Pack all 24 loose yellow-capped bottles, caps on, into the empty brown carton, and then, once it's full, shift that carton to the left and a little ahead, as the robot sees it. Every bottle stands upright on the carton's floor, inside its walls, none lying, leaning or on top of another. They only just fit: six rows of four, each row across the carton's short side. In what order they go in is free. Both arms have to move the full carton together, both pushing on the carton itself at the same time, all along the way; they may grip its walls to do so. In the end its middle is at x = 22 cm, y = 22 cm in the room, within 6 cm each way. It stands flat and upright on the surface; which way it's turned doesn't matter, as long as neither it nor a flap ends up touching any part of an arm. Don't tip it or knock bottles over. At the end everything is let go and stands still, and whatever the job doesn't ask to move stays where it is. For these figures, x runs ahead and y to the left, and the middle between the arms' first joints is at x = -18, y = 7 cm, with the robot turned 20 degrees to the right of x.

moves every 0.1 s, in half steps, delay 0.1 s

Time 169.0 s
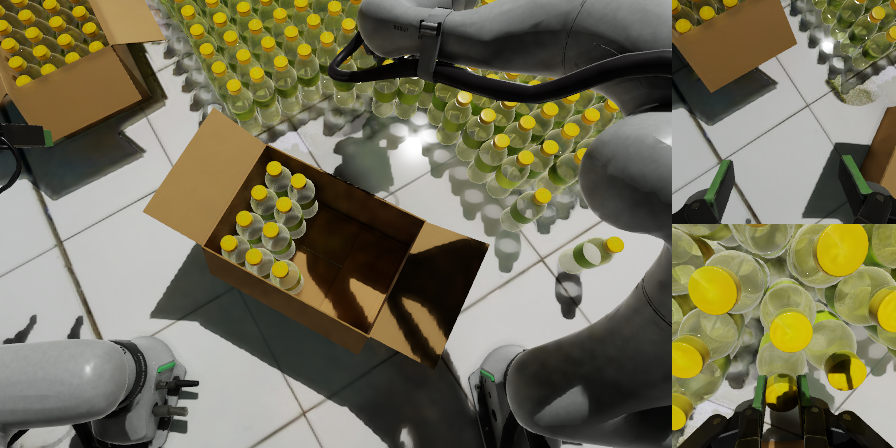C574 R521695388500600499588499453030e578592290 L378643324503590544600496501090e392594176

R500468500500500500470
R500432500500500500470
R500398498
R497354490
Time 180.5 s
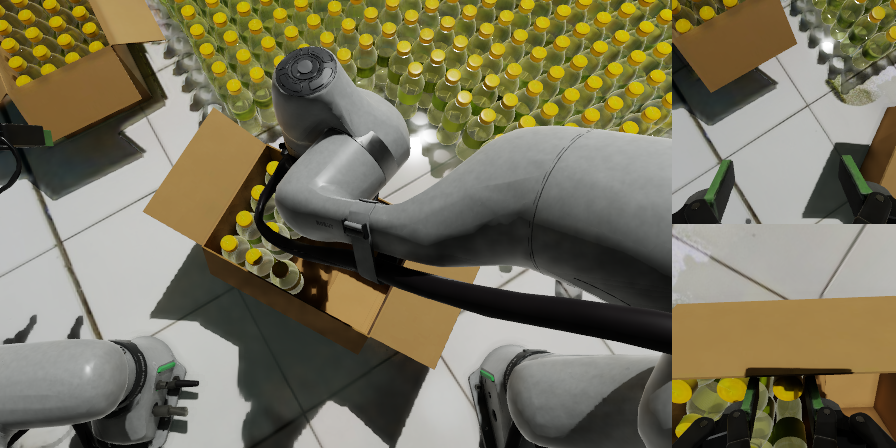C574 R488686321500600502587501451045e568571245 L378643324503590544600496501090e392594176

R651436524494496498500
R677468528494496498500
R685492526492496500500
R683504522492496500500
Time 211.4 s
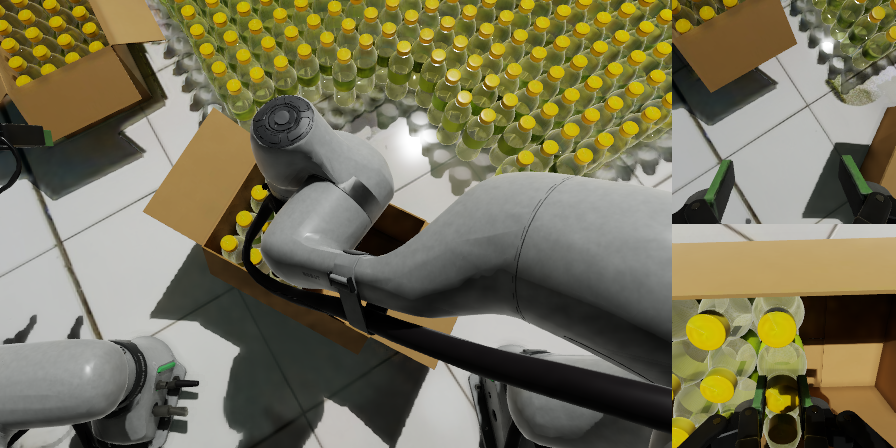C574 R481692306500600500588500452030e566571242 L378643324503590544600496501090e392594176

R496522504
R498516502
R498510502
R498506502
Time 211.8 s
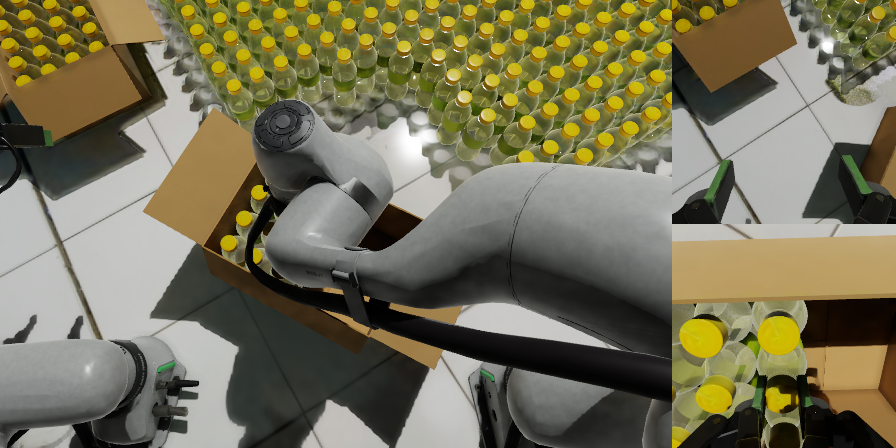C574 R481694306500600499588500452030e566571245 L378643324503590544600496501090e392594176

R500506502
R500506502
R500506502
R500506502
R500506502
R498506502
R500504502
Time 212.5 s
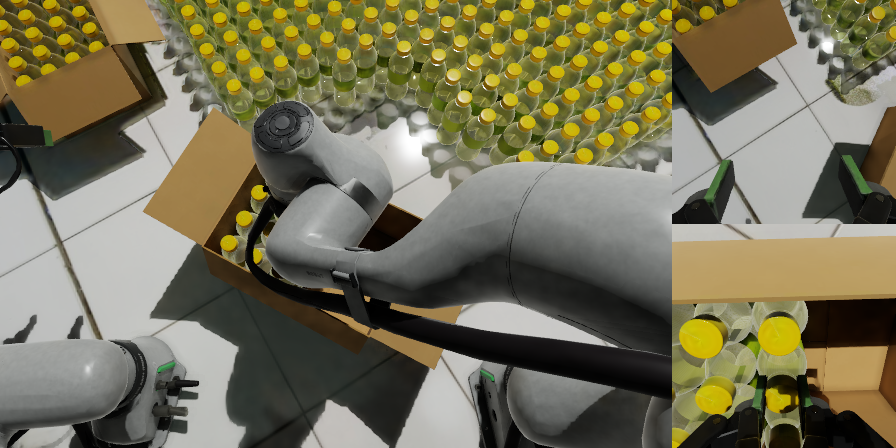C574 R481694306500600500588500453030e566571245 L378643324503590544600496501090e392594176

hold
hold
hold
R500502500498498498515
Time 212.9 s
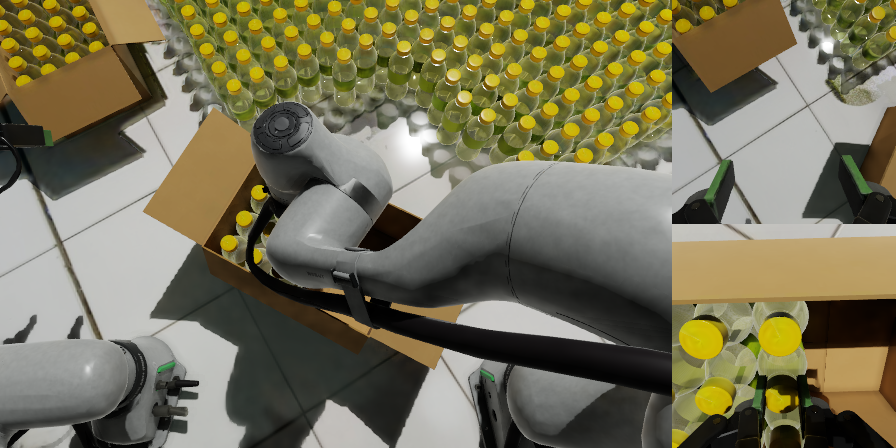C574 R481695306500600500588500453030e566571246 L378643324503590544600496501090e392594176

R500500500498498498515
R500480500498500500515
R500462500498500500509
R506420500
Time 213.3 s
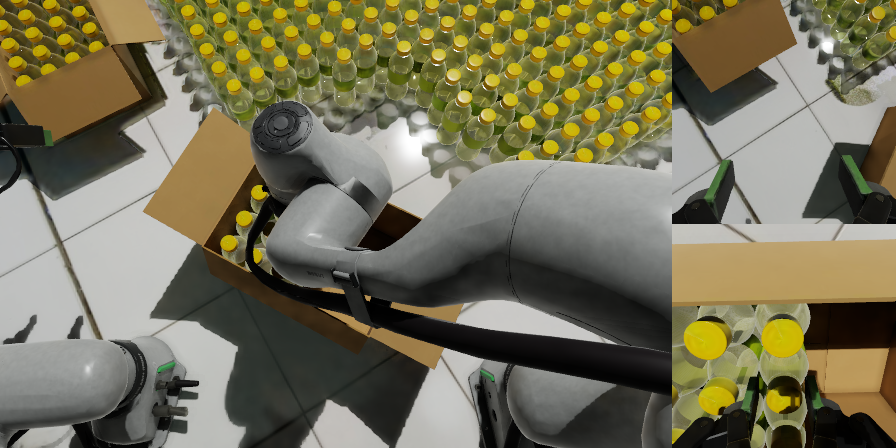C574 R480694307500600501588501453045e566571245 L378643324503590544600496501090e392594176

R516382499
R560386531
R605404562
R642444588496496498500
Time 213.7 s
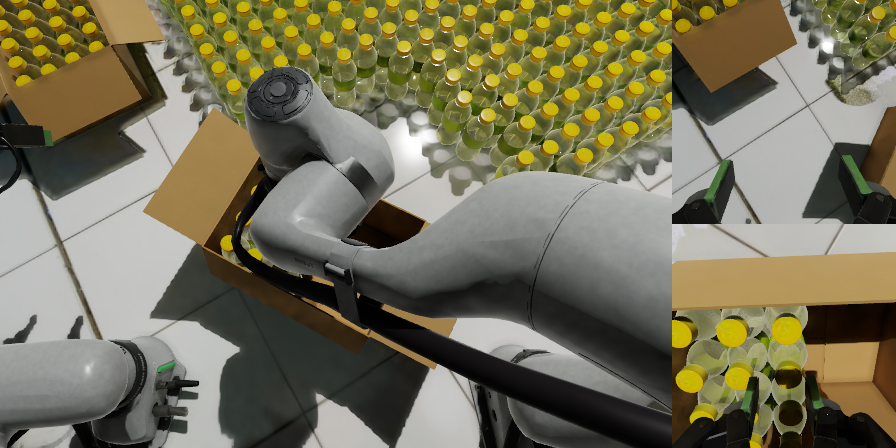C574 R485679313500600502587501451045e567570237 L378643324503590544600496501090e392594176

R657474599494496498500
R659494599492496500500
R655504594492494500500
R653504592492494500500
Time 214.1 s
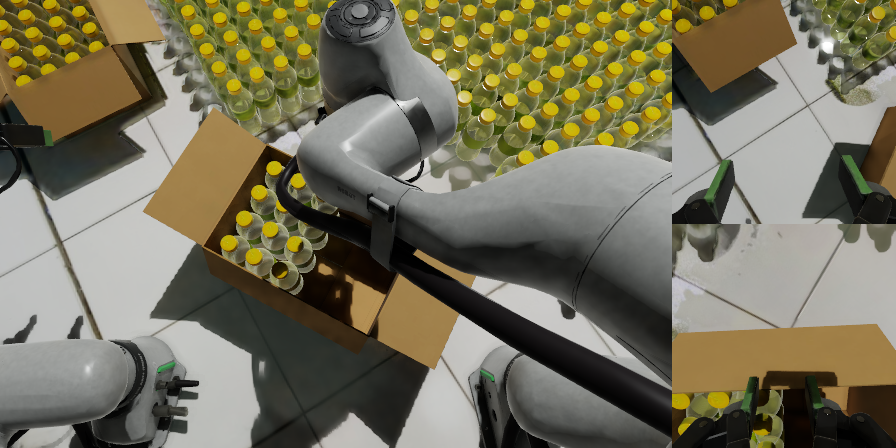C574 R506675330501600503587501450045e569569234 L378643324503590544600496501090e392594176

R649506594492492500500
R645510598492492500500
R641512606492492502500
R629518605492492502500
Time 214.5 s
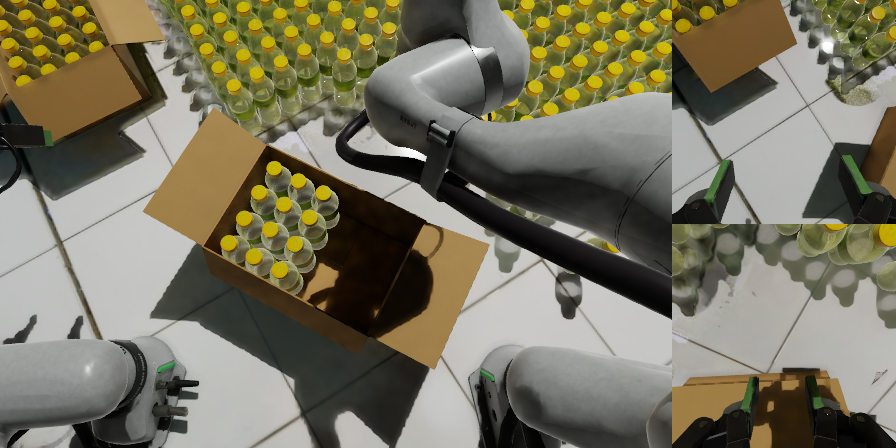C574 R533675348502600503587500450045e573570241 L378643324503590544600496501090e392594176

R621526603492492504500
R601534590492492504500
R586540581494492504500
R561548563496492504500
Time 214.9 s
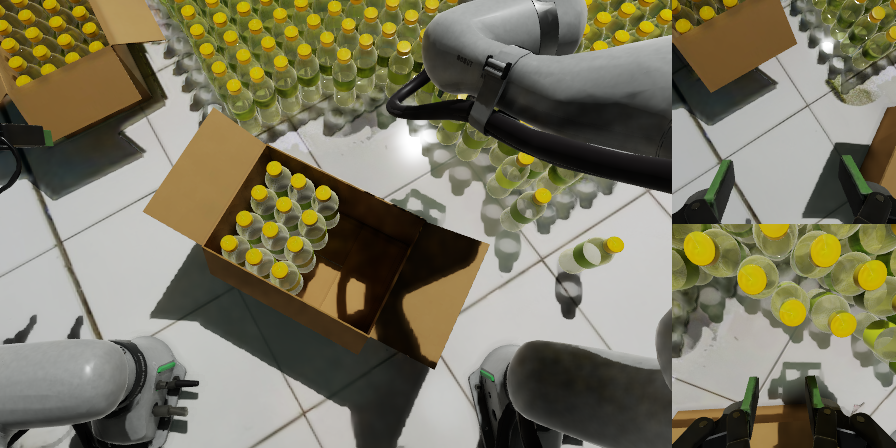C574 R552679362502600501587499450045e578571252 L378643324503590544600496501090e392594176

R543552550496494504500
R522548531496494502500
R511542519496492502500
R501528510498492502500
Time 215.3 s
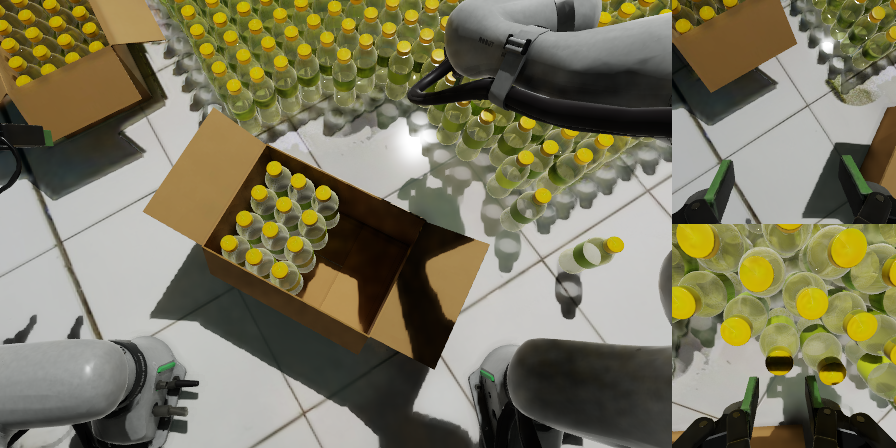C574 R558685368501600500587499450045e581573259 L378643324503590544600496501090e392594176

R500516506498494502500
R500508502498494502500
R500504502498494500500
R500504500498494500500
